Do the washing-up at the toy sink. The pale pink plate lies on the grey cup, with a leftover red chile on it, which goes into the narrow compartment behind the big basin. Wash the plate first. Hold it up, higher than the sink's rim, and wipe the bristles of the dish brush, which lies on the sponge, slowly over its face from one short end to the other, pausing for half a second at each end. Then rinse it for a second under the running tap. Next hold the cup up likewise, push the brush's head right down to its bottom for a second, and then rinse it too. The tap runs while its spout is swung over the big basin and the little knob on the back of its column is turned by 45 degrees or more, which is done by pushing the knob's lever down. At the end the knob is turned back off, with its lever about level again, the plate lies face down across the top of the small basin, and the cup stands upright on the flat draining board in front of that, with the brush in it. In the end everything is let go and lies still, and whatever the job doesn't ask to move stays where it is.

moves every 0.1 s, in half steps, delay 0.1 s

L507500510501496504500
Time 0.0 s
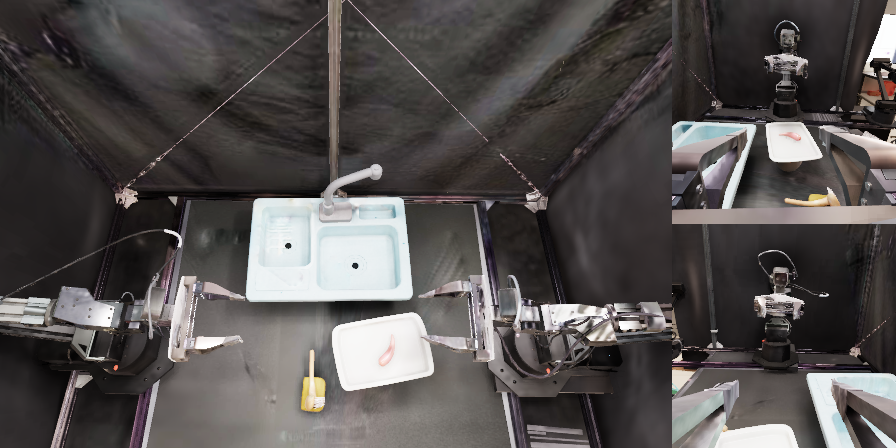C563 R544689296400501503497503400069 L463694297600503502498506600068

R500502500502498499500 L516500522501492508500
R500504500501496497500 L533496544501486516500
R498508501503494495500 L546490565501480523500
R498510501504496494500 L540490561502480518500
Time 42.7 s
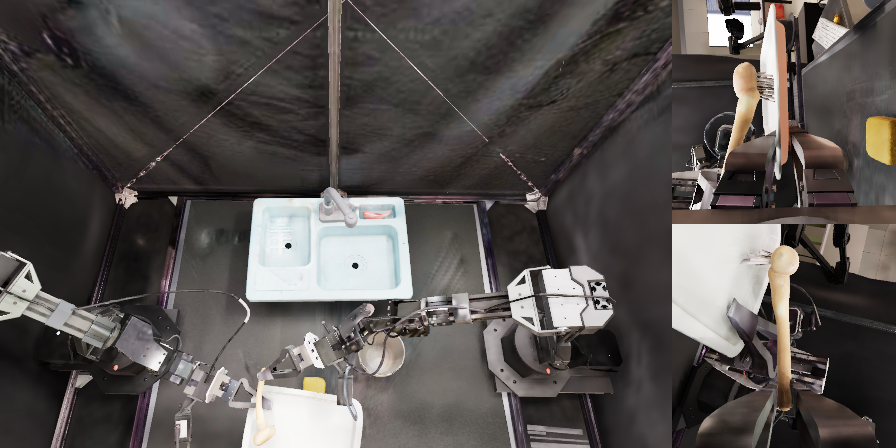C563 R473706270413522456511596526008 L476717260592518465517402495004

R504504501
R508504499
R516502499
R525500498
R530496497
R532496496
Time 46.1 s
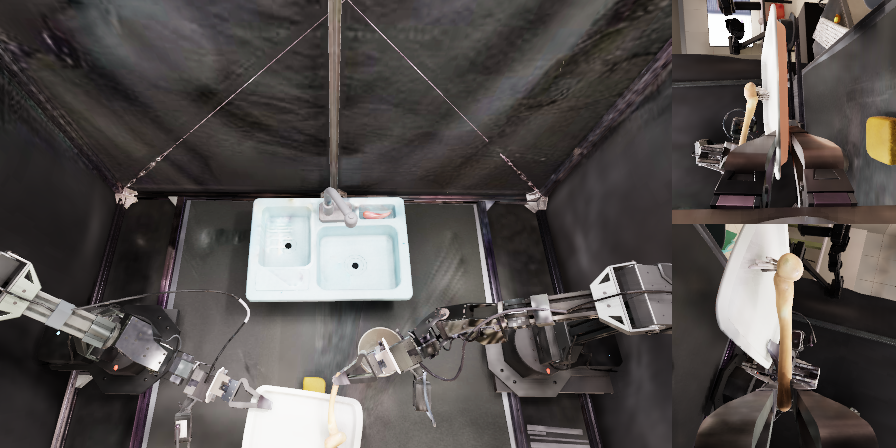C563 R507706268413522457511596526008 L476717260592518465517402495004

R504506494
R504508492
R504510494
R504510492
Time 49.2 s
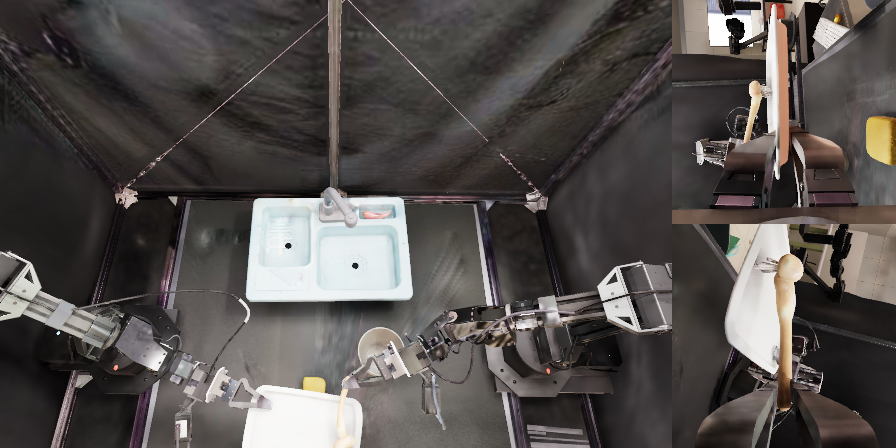C563 R511708267413523456512596526008 L476717260592518465517402495004

R498496501
hold
R498496501
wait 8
R498490501
R500480500
R502460508501500504493
R504446513504500505493
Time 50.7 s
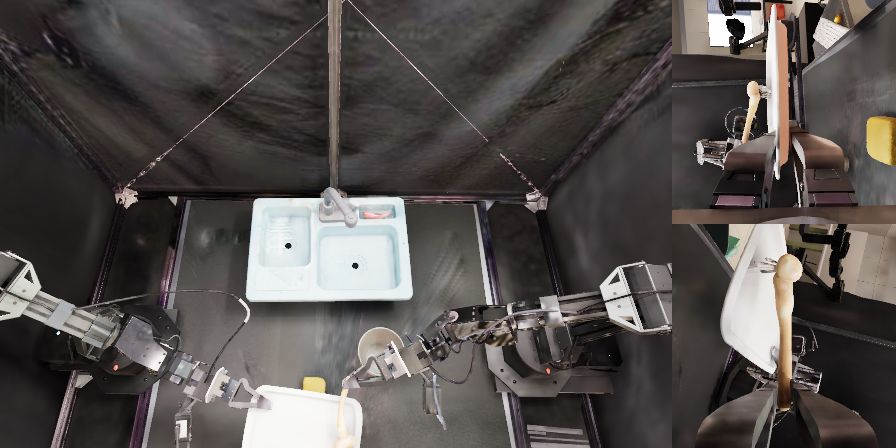C563 R511706267413523456512596526008 L476717260592518465517402495004

R512440536514502512493
R517446560524502515493
R514464556521504512493
R516466558523502514493
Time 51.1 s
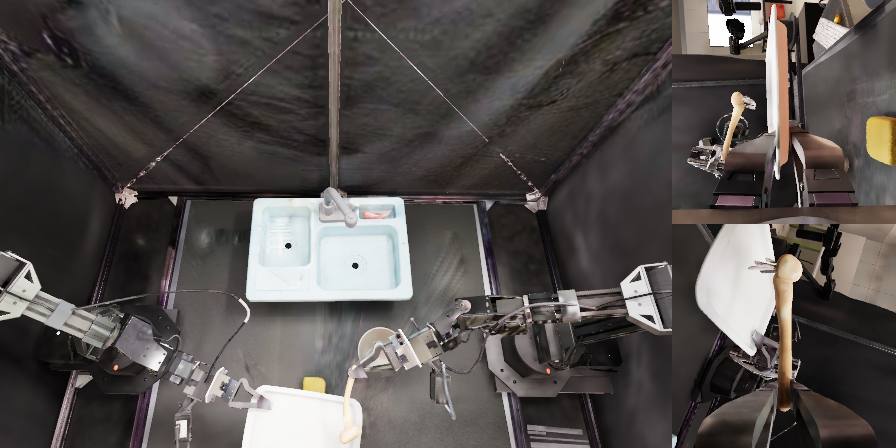C563 R513698272412521458506594534008 L476717260592518465517402495004

R519464561528502516493
R517470560525504513493
R519470561527504512493 L504500513500498500496
R523466564533504512493 L507500527500496500496
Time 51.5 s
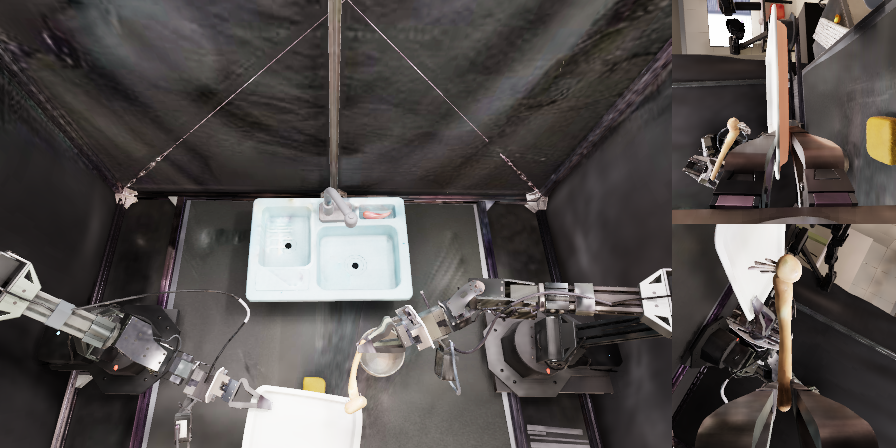C563 R517693282410520461499588548008 L475717260592518465517402495004

R518470555526504510493 L507500529
R516472558528506510493 L512498551500490500496
R517470560532506509493 L516500569500486500496
R513472555528506508493 L516500569500486500496
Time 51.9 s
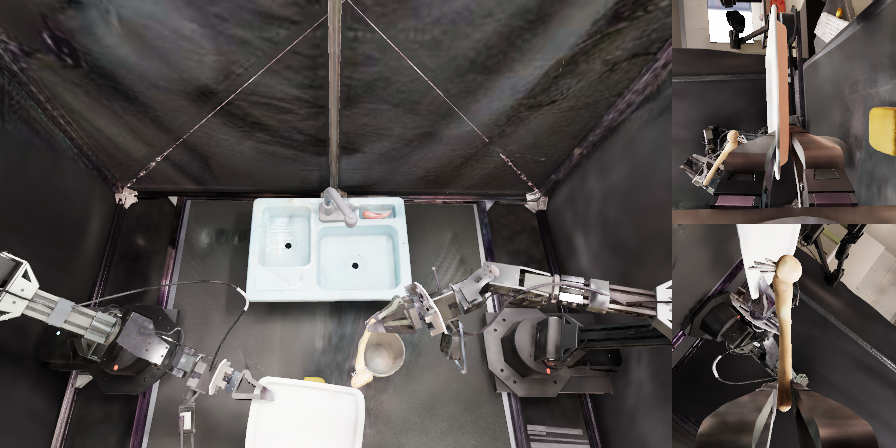C563 R521688291408521466495578562008 L477717266593517468517402496004

R514472558529506505493 L514500569499488498496
R517472560533506504493 L515498573499488498496
R516474556528506504493 L514498569499488498496
R516474558530506503493 L516498570502488499496
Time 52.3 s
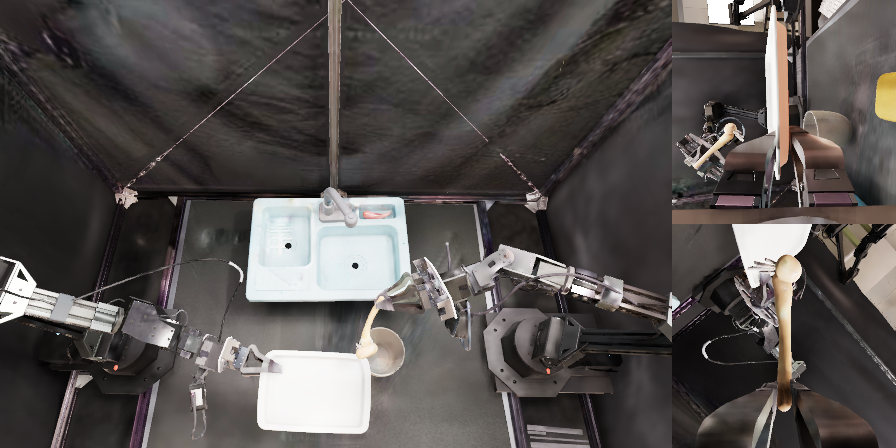C563 R524683300407523472494566575008 L480716278595517475517401498004

R517472560534508502493 L520494576501488497496
R515476554530508501493 L518496570499488498496
R516474556529508499493 L517494572499488498496
R517472560533508498493 L519494574499488498496
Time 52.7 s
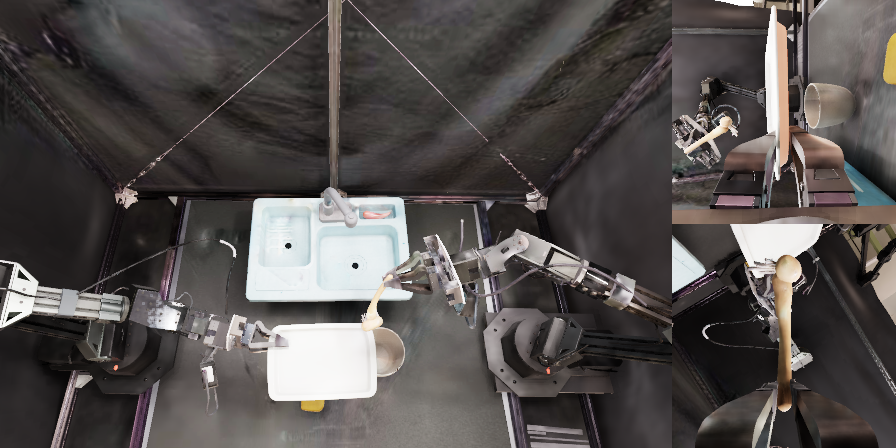C563 R527679308406526480496552585008 L483716290597517482517401499004

R516476556530508497493 L518496568499488498496
R516474556530508497493 L517494572499488496496
R519470559534508493493 L517494574499488498496
R516474556530508495493 L516494570499488498496
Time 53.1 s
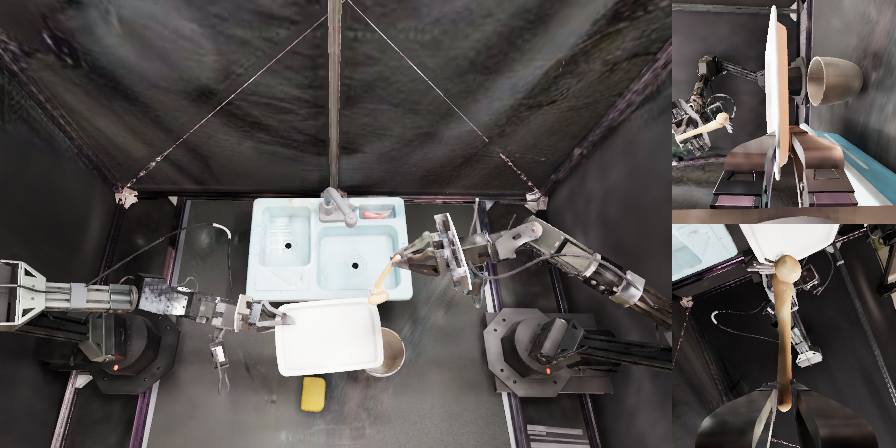C563 R531674317406531488500536593008 L485716302598516488516401500004

R516476556529508493493 L516494570499488498496
R517474560531508492493 L520494576499486496496
R516478556529508491493 L516492570499486496496
R510484545521506493493 L515494573499486498496
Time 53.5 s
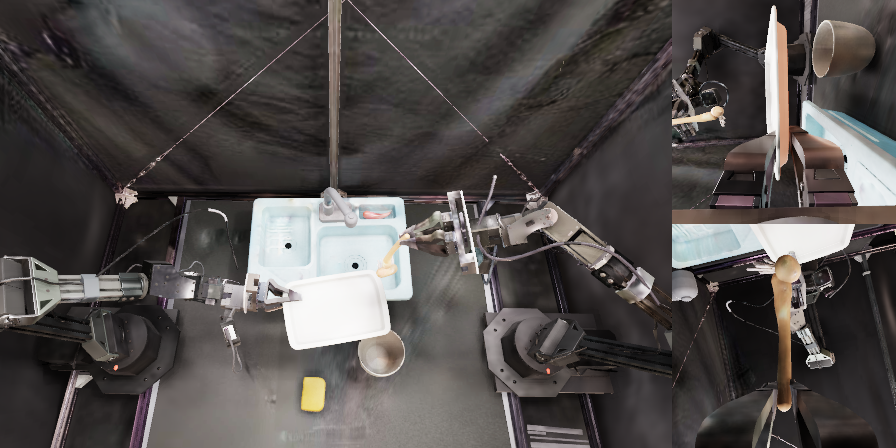C563 R534669325407536497505520598008 L488715314599515495515401501004

R505490536517504495493 L519492578499486498496
R502494533513504496493 L516494569499488496496
R499500523509502495493 L515492573499488496496
R497502518 L516492575499488496496
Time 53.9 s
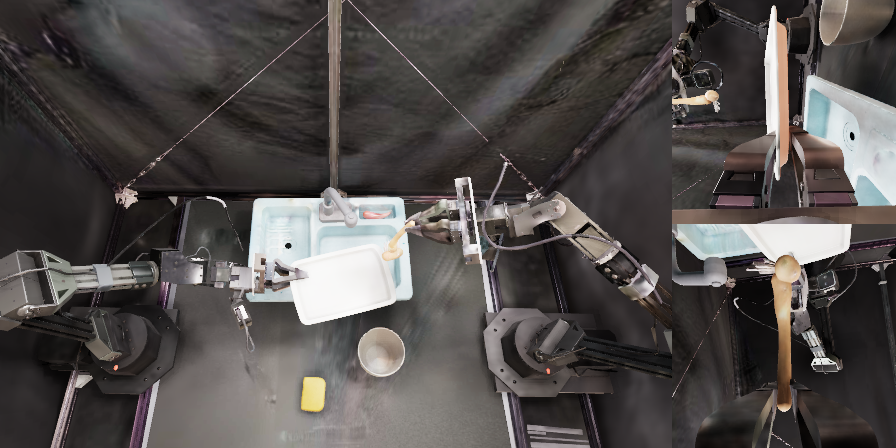C563 R536667330408539502507511599008 L491715325599514502514401502004

R496502514 L514492571499488498496
R496502514 L512492565499488498496
R496504514 L511492555499490498496
R496504514 L510492551499490496496
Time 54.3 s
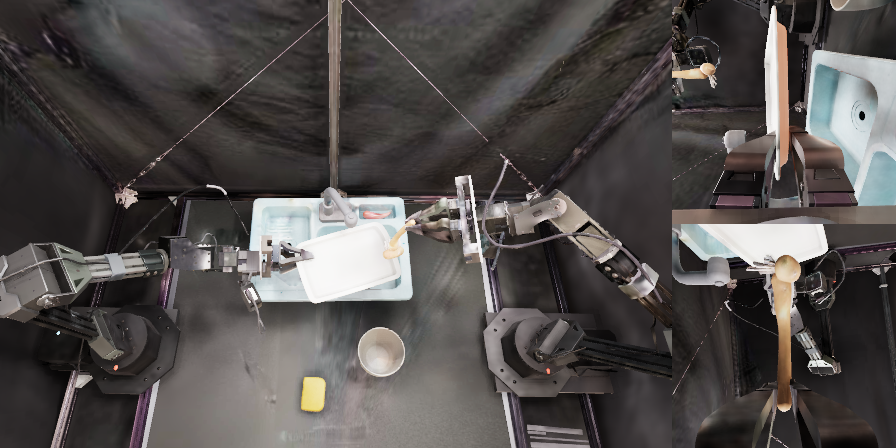C563 R536667330408540502507510599008 L494714336599513508513401503004

R497500511 L506492544499492496496
R498500507 L505492536499492498496
L503492528499494498496
L504494524
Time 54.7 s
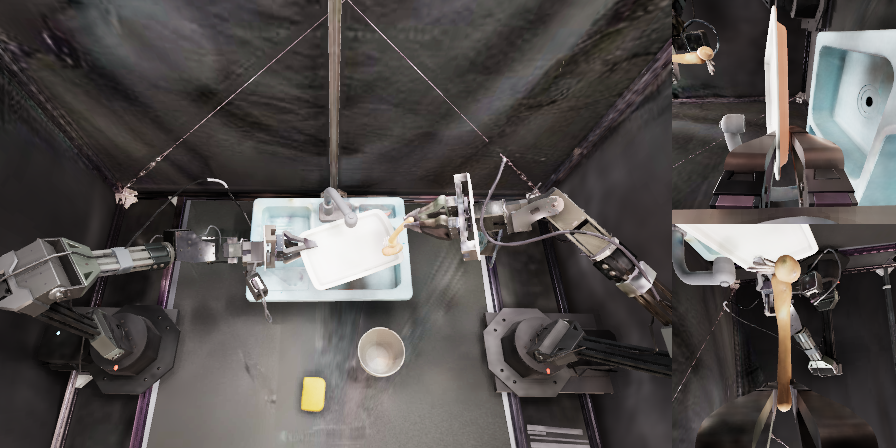C563 R536667332409540503508509599008 L495714342598513512513401504004

L502492525499494498497
L502492525
L504492524
L502494527499494498496
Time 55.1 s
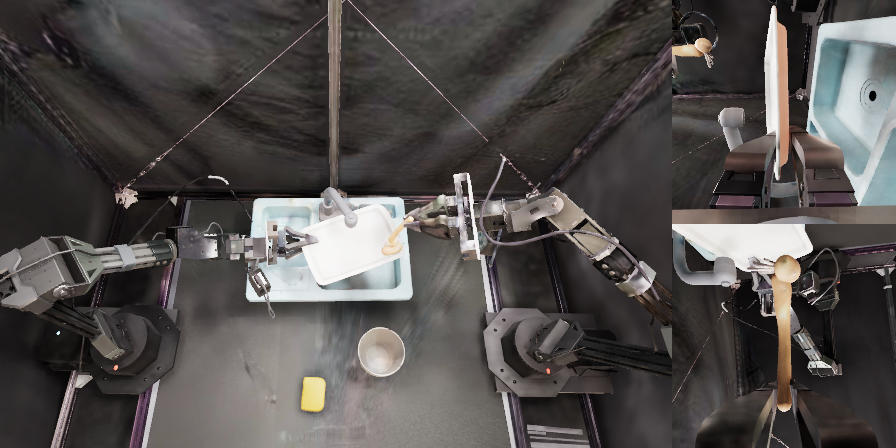C563 R536667332409540504508509599008 L496714345598513513512401504004

L500494519
L500494513
L499494511
L499492509
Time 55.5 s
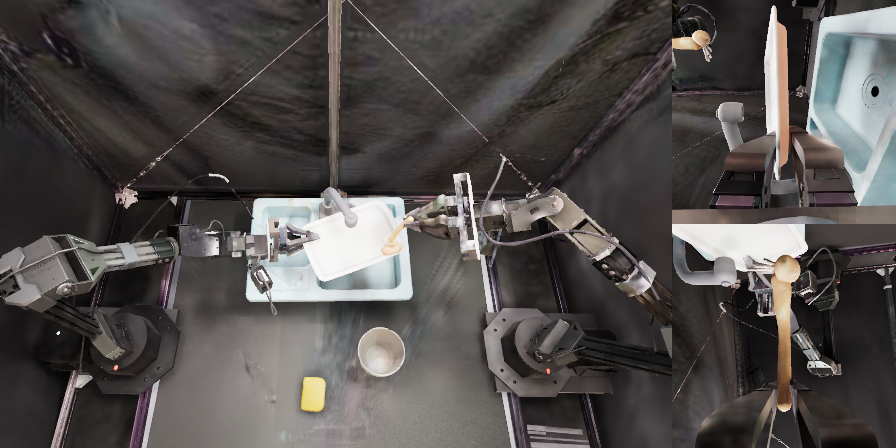C563 R536667332409540504508509599008 L497714346598513515512401505004

L497492509
L497494509
L498492507
L499494504
L499494503
L498496501
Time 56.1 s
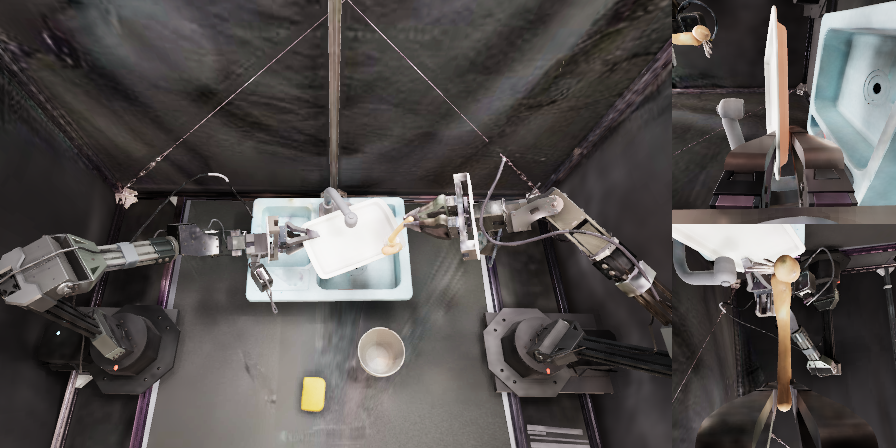C563 R536667332409540504508509599008 L496714348598513516512401505004

L500496500
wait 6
L488498489
L476498476
L457504457499500498497
L444510444
L441512439
